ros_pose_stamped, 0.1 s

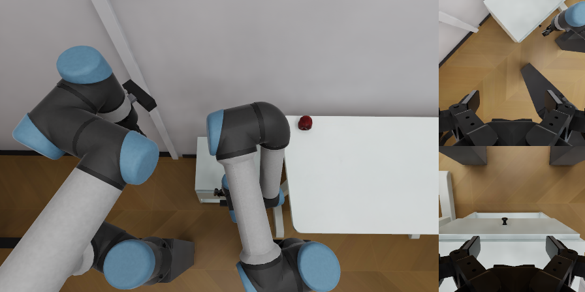R 285 -35 -169, 0 0 -100, 0 100 0, 85. L 321 250 401, -2 -1 -100, -67 -74 2, 85. Camera 44 17 983, 41 0 -91, 1 -100 1
right_pose: {position: {x: 0.2853, y: -0.0350, z: -0.1685}, orientation: {x: 0.002, y: -1.000, z: 0.001, w: 0.000}}
right_gripper: {position: 0.0845}
left_pose: {position: {x: 0.3210, y: 0.2502, z: 0.4009}, orientation: {x: 0.932, y: -0.361, z: -0.010, w: 0.007}}
left_gripper: {position: 0.0849}

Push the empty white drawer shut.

finished: true
